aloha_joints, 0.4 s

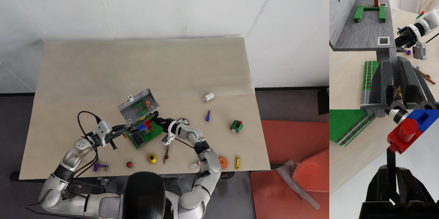R joints -60 -40 44 23 -81 -37 -12, 380 7 107, 47 80 -36, -45 57 69, 10. L joints -13 99 2 -24 -89 18 -28, 292 123 241, 57 -76 -31, -80 -59 0, 8. Camera 26 -43 1092, 38 1 -92, 4 -100 1
[-0.225, 1.731, 0.034, -0.412, -1.562, 0.316, -0.497, 0.10, -1.042, -0.690, 0.775, 0.406, -1.414, -0.642, -0.213, 0.12]

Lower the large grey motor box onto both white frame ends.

[-0.211, 1.712, 0.003, -0.429, -1.530, 0.291, -0.476, 0.00, -1.042, -0.691, 0.776, 0.407, -1.414, -0.642, -0.210, 0.00]
